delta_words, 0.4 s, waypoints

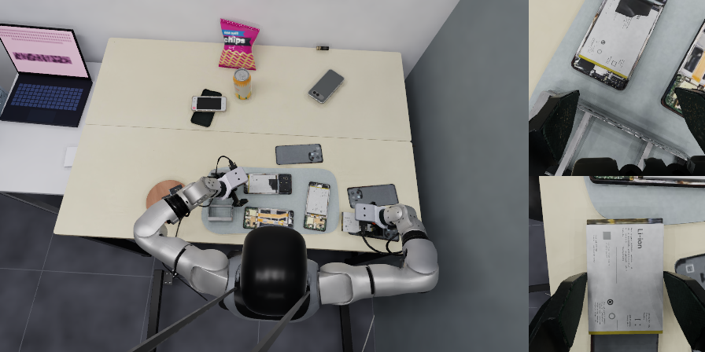R 310 967 199, -46 89 3, 11 2 99, 63. L -64 949 300, 52 82 24, 45 -2 -89, 81. Camera 1009, 1 94 34, 100 -1 0

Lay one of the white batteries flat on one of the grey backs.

R right 56 down 5 near 3 cw 2 close 13 L right 61 down 6 away 18 tipaway 1 cw 12 open 1
